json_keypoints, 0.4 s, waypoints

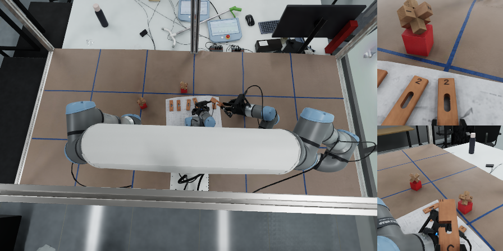R 380 -202 304, 38 71 -60, 87 -50 -4, 27. L 481 -46 22, 64 24 -73, 32 -95 -3, 32. Camera -181 -4 1635, 30 1 -95, 3 -100 -1
{"right": {"points": [334.4, -287.1, 375.0, 359.7, -190.4, 304.5, 400.4, -214.0, 302.6]}, "left": {"points": [403.6, -75.2, 109.1, 489.0, -70.9, 21.0, 472.7, -21.9, 22.7]}}

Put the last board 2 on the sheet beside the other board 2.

{"right": {"points": [334.5, -287.0, 375.0, 371.5, -197.0, 304.0, 389.0, -207.2, 303.1]}, "left": {"points": [404.6, -71.6, 155.8, 491.1, -70.8, 67.6, 472.4, -15.4, 69.2]}}
